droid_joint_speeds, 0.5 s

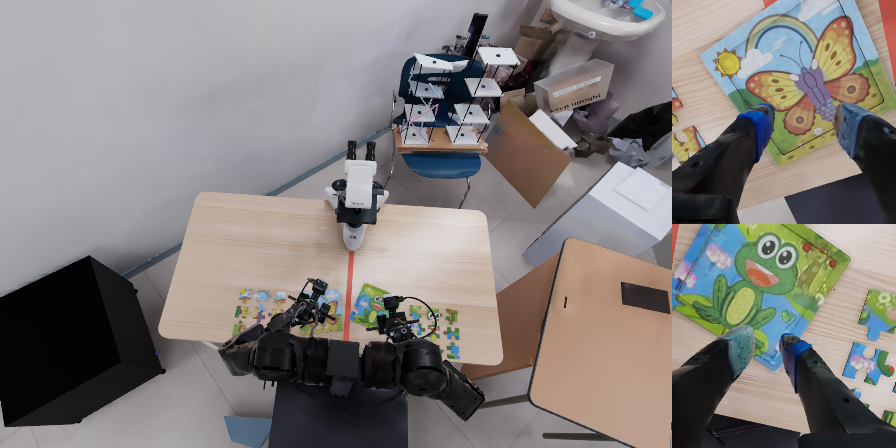R joints -17 42 -34 115 29 -29 -43, 197 -133 95, 49 11 -87, 23 -97 1, 20. L joints -6 -39 47 110 -33 27 62, 214 104 87, 31 -13 -94, -38 -93 0, 39. Camera -101 25 1319, 46 3 -89, 7 -100 1

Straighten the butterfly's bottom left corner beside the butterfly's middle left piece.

done
